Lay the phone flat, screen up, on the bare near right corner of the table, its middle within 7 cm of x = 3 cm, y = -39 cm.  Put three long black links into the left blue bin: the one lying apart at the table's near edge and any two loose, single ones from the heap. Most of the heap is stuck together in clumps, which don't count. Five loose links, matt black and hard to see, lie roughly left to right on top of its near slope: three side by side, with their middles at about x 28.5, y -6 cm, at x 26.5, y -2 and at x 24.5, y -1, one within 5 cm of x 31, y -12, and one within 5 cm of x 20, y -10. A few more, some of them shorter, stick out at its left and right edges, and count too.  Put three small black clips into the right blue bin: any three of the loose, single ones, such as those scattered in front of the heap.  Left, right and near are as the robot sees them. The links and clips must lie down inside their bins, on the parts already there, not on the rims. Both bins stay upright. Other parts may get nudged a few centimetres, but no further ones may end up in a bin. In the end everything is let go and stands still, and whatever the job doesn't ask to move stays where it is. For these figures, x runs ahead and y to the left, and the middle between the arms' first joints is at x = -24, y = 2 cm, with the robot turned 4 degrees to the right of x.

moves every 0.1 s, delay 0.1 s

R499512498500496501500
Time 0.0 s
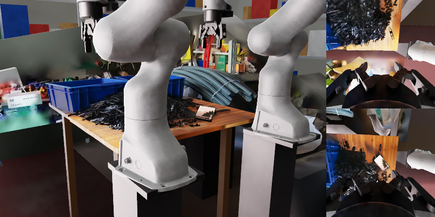C513 R554508580499600500557501418085e623425483 L442510502501600499558499419085e509424406

R498524496499491502500
R496542492499486503500
R495550491499483504500
R494556490499481504500
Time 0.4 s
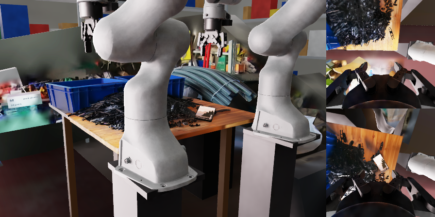C513 R553523577496600499572502431085e623423487 L442510502501600499558499419085e509424406

R494558490498480505500
R493558491498479505500
R493559491498479505500
R494554492499482504500
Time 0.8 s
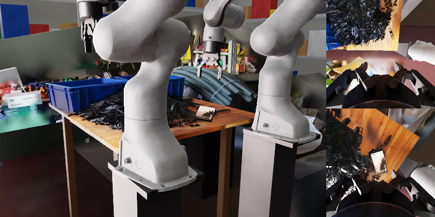C513 R552547572491599494590506457085e619419500 L442510502501600499558499419085e509424406

R494548493499484504500
R495535495499487503500
R496526496499491503500
R498511499500496502500
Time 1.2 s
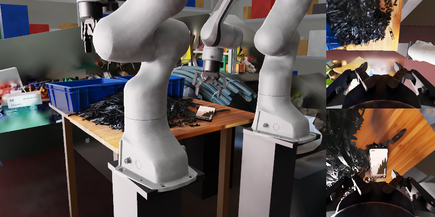C513 R550563569488599490596509475085e609417515 L442510502501600499558499419085e509424406

R499503500
hold
hold
hold
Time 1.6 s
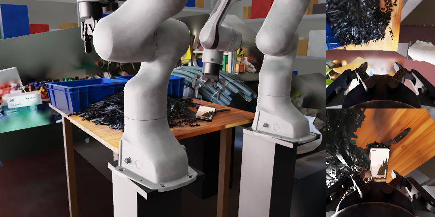C513 R550564569487599491597510476085e606417518 L442510502501600499558499419085e509424406

hold
R500511500499500501500
R500521499498500502500
R499528500499500502500
R497526501500500502500
R494520500
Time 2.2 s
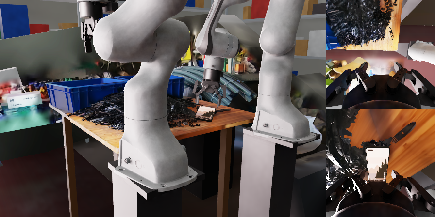C513 R550573568485598488596512475085e595418525 L442510502501600499558499419085e509424406

R496518500
R497513501
R498510500
R499506500
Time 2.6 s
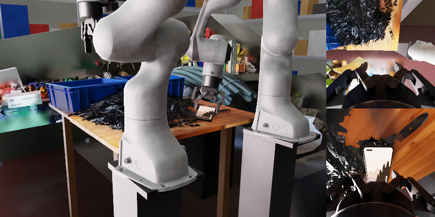C513 R549579568484598488596513475085e584420527 L442510502501600499558499419085e509424406

R499505500
R499502501
hold
R500501500500500500460
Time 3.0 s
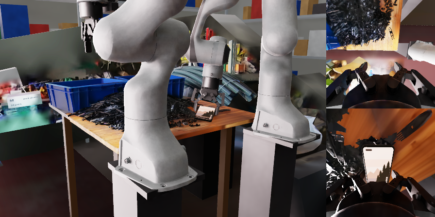C513 R548580568484598489596513475085e582420528 L442510502501600499558499419085e509424406

R500501500500500500460
R500501500500500500460
R500501500500500499460
R500501500500500499460
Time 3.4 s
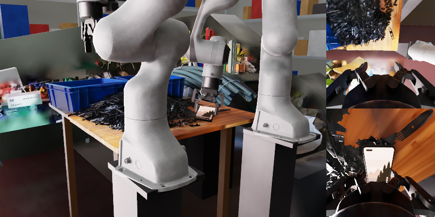C513 R548579568484598489596513475077e582420528 L442510502501600499558499419085e509424406

R500501500500500499460
R501499501
R501497501
R502489501
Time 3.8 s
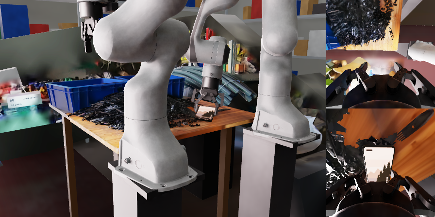C513 R548579568485598488596512476077e584420527 L442510502501600499558499419085e509424406

R502483501
R501475501
R502474501
R502483500
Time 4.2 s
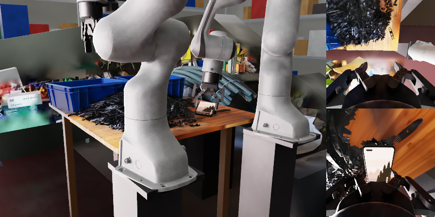C513 R549573569485598489596512475077e593418526 L442510502501600499558499419085e509424406

R501494500
R499502499
R498500501
R498498501
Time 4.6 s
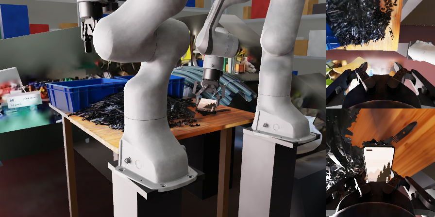C513 R549570569485598488596511475077e600417524 L442510502501600499558499419085e509424406

R499498500
hold
hold
hold
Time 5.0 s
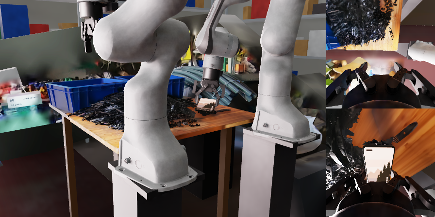C513 R549570569485598489596512475077e601417524 L442510502501600499558499419085e509424406

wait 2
R508500502499505500490
R516500504498510500490
R528501507496516500490
R534500508495520500490
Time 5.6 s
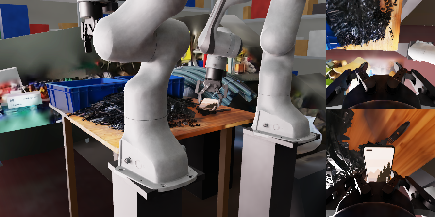C513 R555570570483598488591511461077e603417523 L442510502501600499558499419085e509424406

R538501510495521500490
R538500510495522500490
R537501509494522500490
R537500509494522499490
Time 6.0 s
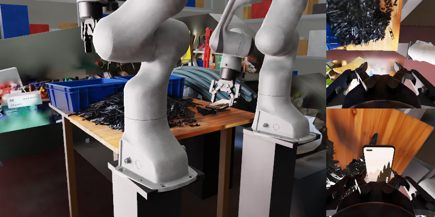C513 R571571574479597486573506432077e609417521 L442510502501600499558499419085e509424406

R529502508496519499490
R522504507497514500490
R516515504498507500490
R519525506
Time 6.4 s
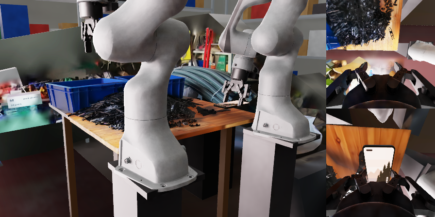C513 R581572577476596486557503418077e609417522 L442510502501600499558499419085e509424406

R514525506
R507517506
R501510503
R503509501
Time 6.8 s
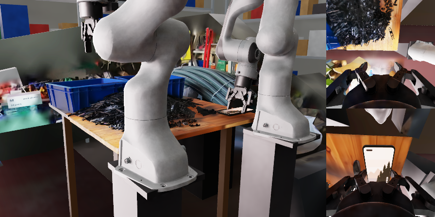C513 R585580578477596486557502418077e596419534 L442510502501600499558499419085e509424406

R501507501
R500505502
R500502502
R502501500
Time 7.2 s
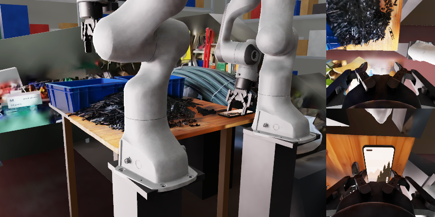C513 R585582578476596486557502418077e591421536 L442510502501600499558499419085e509424406

R501501501500500500514
R501500501500500500508
R501500501500500500508
hold
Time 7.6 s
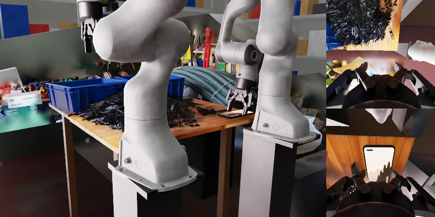C513 R585582578476596486557502418085e591421537 L442510502501600499558499419085e509424406

hold
hold
R504488502 L508510501500498500460
R507475503 L516520501500496501460
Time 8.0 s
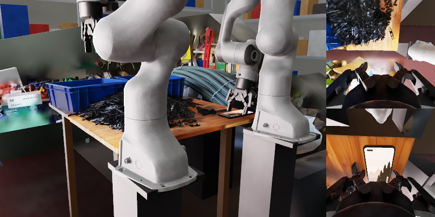C513 R586582578477596486557502418085e594420535 L442511502501600499559499419083e510424405

R503466504501499501460 L528534503499494501460
R500466502501497500460e558495450 L534540503499492501464
R497474502503486498460e531499463 L537545505499491501474
R493480503505476498460 L538547505500490502483
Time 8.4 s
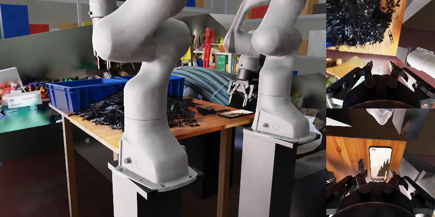C513 R587568581478597486565504424062e614418521 L455527503500600497568498427044e510424406

R488484501505472499468 L539548505500490502493
R486480502505470499478 L539547505499491502500
R484475504505470499488 L538547509499491501500
R485476503505470499500 L538548513499490501500
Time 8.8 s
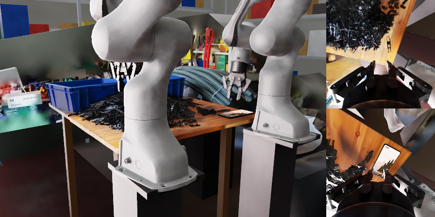C513 R582562581485598486589507455031e618418513 L469544504498600496576499436036e509422411

R486478503505469499500 L535545511500491501500
R485477503505469499500 L533541508499492501500
R485476503506470499500 L525528501500494501500
R484477503506470499500 L519521495500495501500
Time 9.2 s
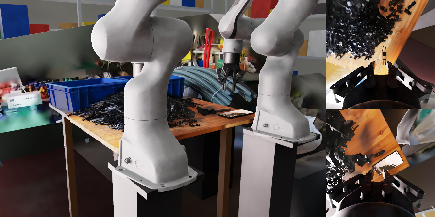C513 R575552583494599489600507507030e624419506 L485563507497600494584499446036e502417429

R484477502505469500500 L508509495
R485477503505469499500 L503503498
R486478503505472499500 L501500502
R487480502505474499500 L500500501
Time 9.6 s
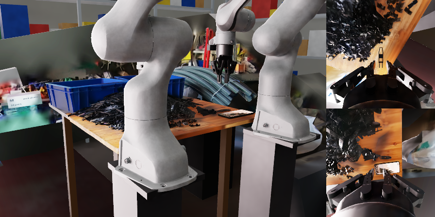C513 R569544584499600495588504547030e629421503 L487566506496600494586501448036e502417433

R489485501503480500500
R492488501502485500500
R496495500501492500500
R499498500
